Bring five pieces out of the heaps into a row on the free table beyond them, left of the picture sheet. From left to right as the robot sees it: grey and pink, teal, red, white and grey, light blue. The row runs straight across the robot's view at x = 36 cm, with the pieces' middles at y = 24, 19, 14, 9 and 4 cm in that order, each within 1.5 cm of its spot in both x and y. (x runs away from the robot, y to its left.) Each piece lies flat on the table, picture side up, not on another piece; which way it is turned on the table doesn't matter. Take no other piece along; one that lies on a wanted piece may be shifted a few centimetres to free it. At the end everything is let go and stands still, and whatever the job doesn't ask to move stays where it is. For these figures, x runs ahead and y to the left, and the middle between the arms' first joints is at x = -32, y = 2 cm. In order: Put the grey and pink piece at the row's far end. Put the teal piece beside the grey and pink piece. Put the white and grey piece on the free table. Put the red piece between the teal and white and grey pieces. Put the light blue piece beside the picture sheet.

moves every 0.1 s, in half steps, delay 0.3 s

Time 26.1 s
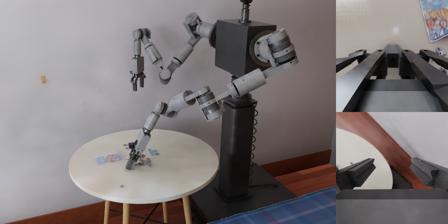C519 R452660812500600501541499591075e496628790 L449717662454589492483500598000e539607622

L497484501
L500476511500524487516
L503472520501548475516
L501476522503546474532
L504486518503542475520
L507502515503522486512
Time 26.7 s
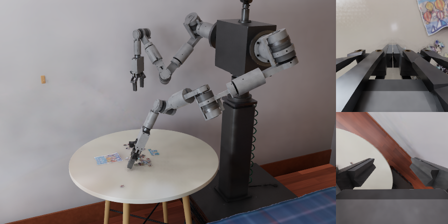C519 R452660812500600501541499591075e496628790 L451715663463593498503503600013e537604622

L504512508
L501514503
L502510501
L502504501
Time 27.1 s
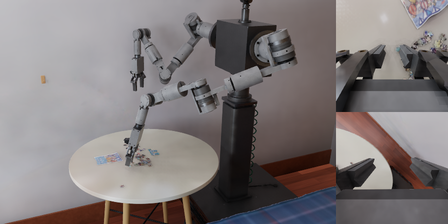C519 R452660812500600501541499591075e496628790 L451713665474596506521500598032e535600627

hold
hold
hold
L496504516501508503500
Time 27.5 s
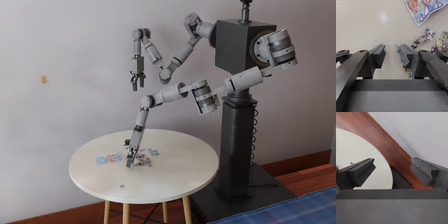C519 R452660812500600501541499591075e496628790 L451714665474596506521500598032e536601628

L492506529501514504500
L496508524501508504500
L500506513
L501504503
L500504500
L500502500
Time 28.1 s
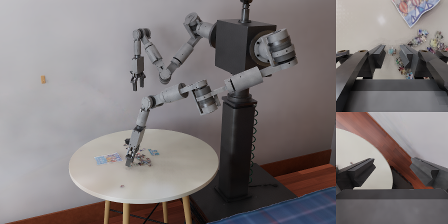C519 R452660812500600501541499591075e496628790 L450716670472596508527500596032e536602630

hold
hold
hold
L501504503501502498500
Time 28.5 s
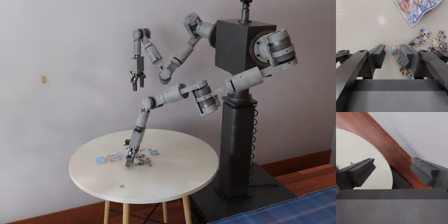C519 R452660812500600501541499591075e496628790 L450716669471595508527500596032e536603631

L501508504
L501510504
L501510503502502501500
L501506503e501502498
L502504501
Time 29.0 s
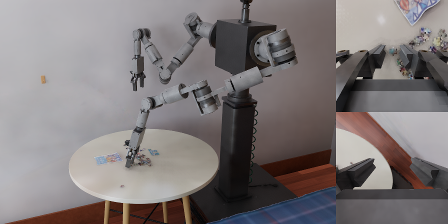C519 R452660812500600501541499591075e496628790 L450718670472596508528500596032e537603632

L500502500500500500495
L500502500500500500495
L502502501500500500495
L507502505500500500495
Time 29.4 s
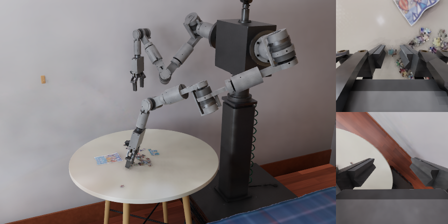C519 R452660812500600501541499591075e496628790 L449718670472595509528499596032e537604633

L502498501500500500495
L503500499498502499495
L502500501500500500495
L500500500500500500495
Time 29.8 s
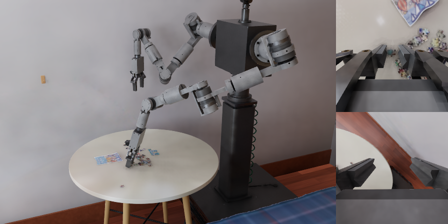C519 R452660812500600501541499591075e496628790 L450718671471595510529499596023e537603632

L500500500500500500495
L502500501500500500495
L500500500500500500495
L500500500500500500495
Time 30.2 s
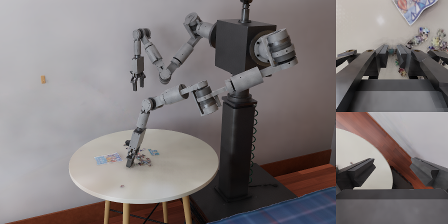C519 R452660812500600501541499591075e496628790 L450718671472595509528499596018e537603632

L500500500500500500509
hold
hold
hold
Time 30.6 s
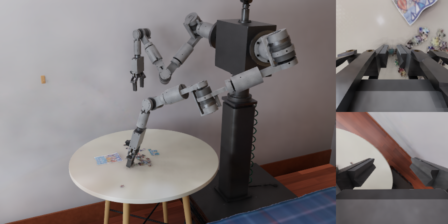C519 R452660812500600501541499591075e496628790 L450718671472595509528499596018e537603632

L500492500
L499486496
L495478479499496502500
L489470466499494502500
L482474432501488504500
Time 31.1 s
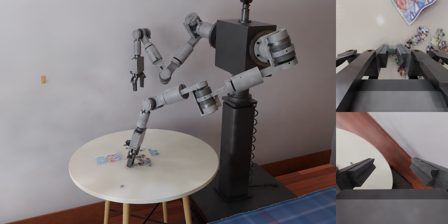C519 R452660812500600501541499591075e496628790 L451717671472596510529499596018e536603629

L477480406501482509500
L474490386500480511500
L473496382501480509500
L476506391501480509500
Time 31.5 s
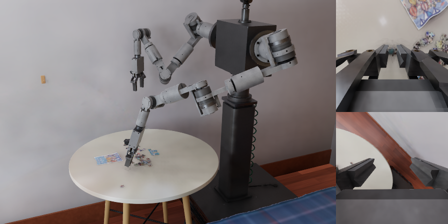C519 R452660812500600501541499591075e496628790 L447712657468594506519500598018e536600617

L479512405501482509500
L490520445501492504500
L497524480
L499520497
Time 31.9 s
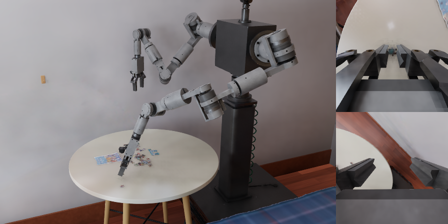C519 R452660812500600501541499591075e496628790 L442713634461592502505500600018e538600605

L500514500
L500506500500498500514
L500502500500498500508
L500500500500500500505
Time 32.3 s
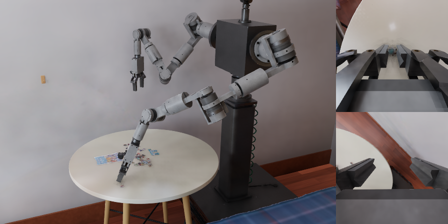C519 R452660812500600501541499591075e496628790 L442716632460592502504500600018e539602604

hold
hold
hold
hold
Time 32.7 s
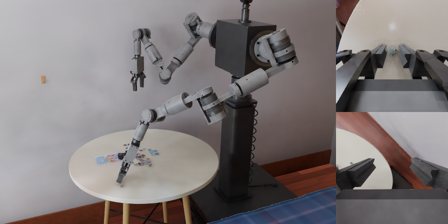C519 R452660812500600501541499591075e496628790 L442717632460592502503499600027e539602604

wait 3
L499490502
L497480503
L504474523499504502500
L512470543
L518472573499510502500
L522476597499514502500
L530490615501514504506
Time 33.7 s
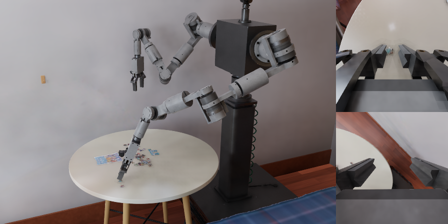C519 R452660812500600501541499591075e496628790 L443712637460591502504499600027e539601603

L537500626501514504506
L540502636501516504507
L538500642501518504500
L536500641501518504505
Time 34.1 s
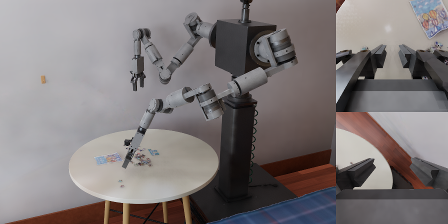C519 R452660812500600501541499591075e496628790 L448709660457590507514499599031e537600608

L536500641501516504500
L533498636501516504500
L534498629502514505500
L530500611501512504500
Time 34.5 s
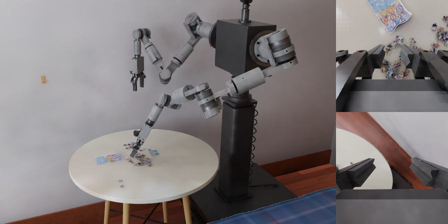C519 R452660812500600501541499591075e496628790 L456709690456589513526499597035e537603622

L527502595501512503500
L520506569501508503500
L513512545
L507516522
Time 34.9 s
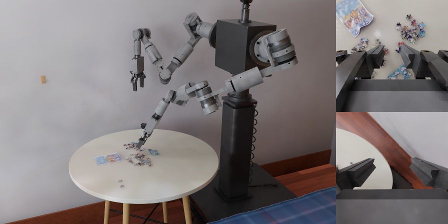C519 R452660812500600501541499591075e496628790 L462709714455587517535500594036e538605637

L504518508
L502516501
L500512500e498496506
L500506500e497492503
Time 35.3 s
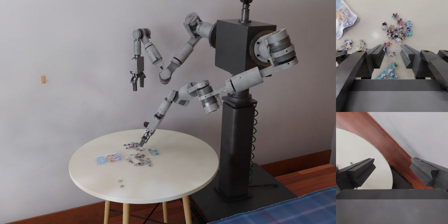C519 R452660812500600501541499591075e496628790 L464712720454587518536500593036e540606644

hold
hold
hold
hold
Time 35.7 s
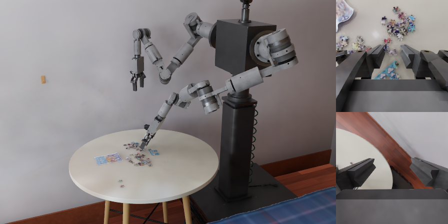C519 R452660812500600501541499591075e496628790 L465715719455587517536500593036e540607645

L497504501500502500476
L496510505500502500476
L497512503500500500473
L499512502500500500491
L500510500
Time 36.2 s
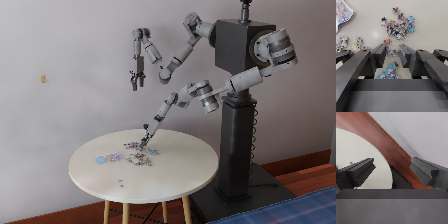C519 R452660812500600501541499591075e496628790 L463715719454587518537500593009e540607645

L502508501
L500506500
hold
L503502497501508503500
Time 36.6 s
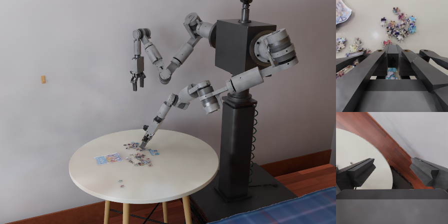C519 R452660812500600501541499591075e496628790 L463717720454587518536500593000e541608647

L507502494502518505500
L506502489502528507500e485492441
L508500490504536508500e484490434
L506500489504530506500
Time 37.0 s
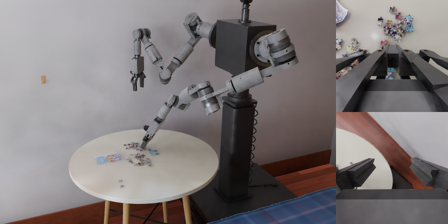C519 R452660812500600501541499591075e496628790 L464717720454586522543500590000e541608643

L503500491504520506500
L502500494503510503500
hold
hold
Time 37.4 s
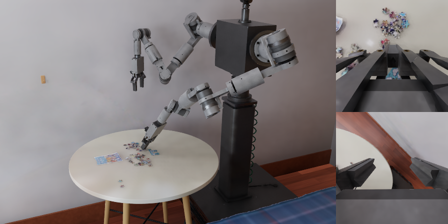C519 R452660812500600501541499591075e496628790 L465717719455583534561500579000e539607633

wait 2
L500490500498500499500
L500480500497498497500
L504472501486490480528
L506468502473484463528
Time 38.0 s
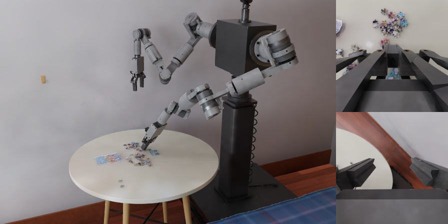C519 R452660812500600501541499591075e496628790 L466717719456583535562500578000e538605634

L505480508484488475531
L512502513498494489513
L506514500499498497506
L500512500
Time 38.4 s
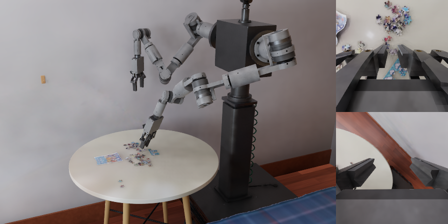C519 R452660812500600501541499591075e496628790 L466711719468592522557499582030e535597644

L502506501
hold
hold
hold
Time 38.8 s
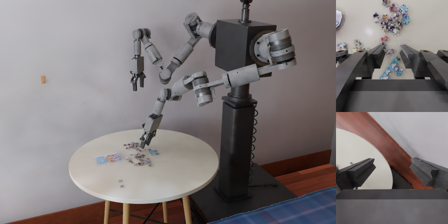C519 R452660812500600501541499591075e496628790 L467714718469593521555500583034e536597648

hold
L496506494499486502500
L493514489499472502500
L498516495499482502500
L500514500500494500500
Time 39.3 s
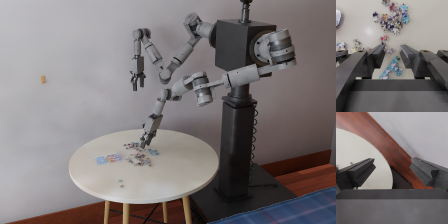C519 R452660812500600501541499591075e496628790 L466714717468593519551500586034e537598649

L500512500
L502510501
L502506501
L500504500
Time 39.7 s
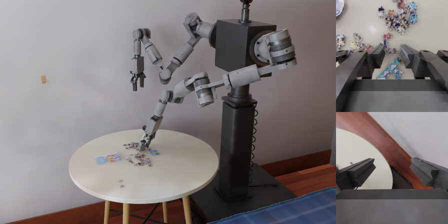C519 R452660812500600501541499591075e496628790 L466717716466593516543500590034e538600651

L500504500500500500495
L502502501500500500495
L502500501500500500495
L500500500500500500495
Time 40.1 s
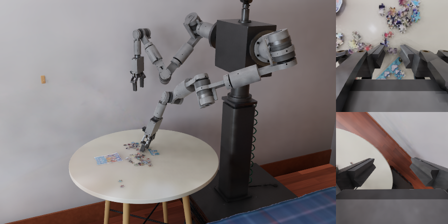C519 R452660812500600501541499591075e496628790 L466718717466593516544500590034e539601652

L500496500500500500495
L500498500500500500495
L500500500500500500495
L500500500500500500495
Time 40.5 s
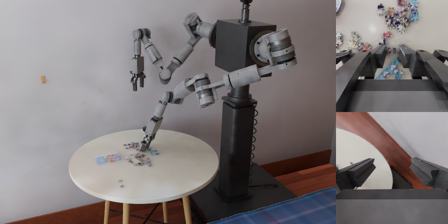C519 R452660812500600501541499591075e496628790 L466718717466593517544500590024e539601652

L500500500500500500495
L500500500500500500495
L500500500500500500495
L500500500500500500495
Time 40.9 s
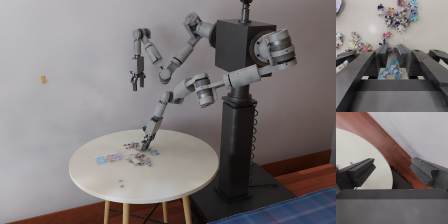C519 R452660812500600501541499591075e496628790 L466718717466593517544500590019e539600652

L500500500500500500509
hold
hold
hold
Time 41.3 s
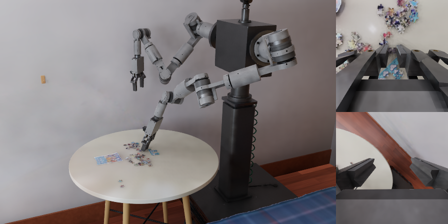C519 R452660812500600501541499591075e496628790 L466718717466593517544500590018e539600651

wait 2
L499492497
L497484497
L491478488499498502500
L488472481
L473474456501494504500
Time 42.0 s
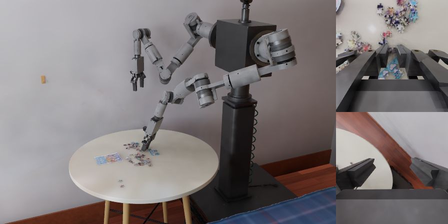C519 R452660812500600501541499591075e496628790 L467717717466593517544500590018e538599650

L463476438502490505500
L455488413502490507500
L449500400502488507500
L442502390502486507500
